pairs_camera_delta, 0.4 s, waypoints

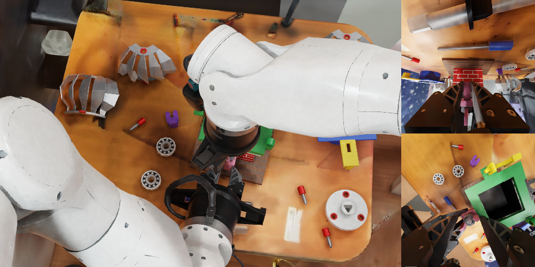R 45 35 870, -2 40 92, 66 -68 31, 48. L 43 56 906, 19 -54 82, -97 -22 8, 13. Camera 924, 0 -39 -92

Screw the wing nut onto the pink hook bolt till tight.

R: position x=+3 y=-1 z=+0 rotation rx=+0.6 ry=-19.4 rz=-46.7 | L: position x=-1 y=+1 z=+0 rotation rx=-0.1 ry=-0.1 rz=-0.1 grip=-13
